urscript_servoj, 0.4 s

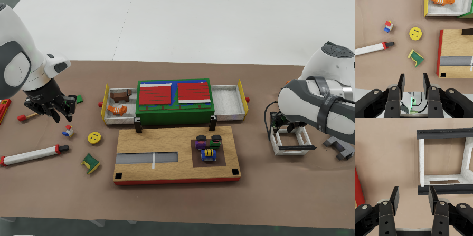R joints -3 -16 7 -141 2 125 2, 441 -368 141, 0 0 -100, 3 -100 0, 46. L joints 5 -34 -14 -136 -8 104 -5, 379 349 264, 0 0 -100, 7 -100 0, 34. Camera -2 -10 827, 57 2 -82, 4 -100 0
servoj([-0.0553, -0.2843, 0.1173, -2.4532, 0.0393, 2.1758, 0.0404]) # right
rq_move(121) # right
servoj([0.0843, -0.5984, -0.2491, -2.3732, -0.1464, 1.8084, -0.0950]) # left
rq_move(156) # left

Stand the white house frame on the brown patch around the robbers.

servoj([-0.0649, -0.2096, 0.0983, -2.4614, 0.0297, 2.2516, -0.0117]) # right
rq_move(157) # left
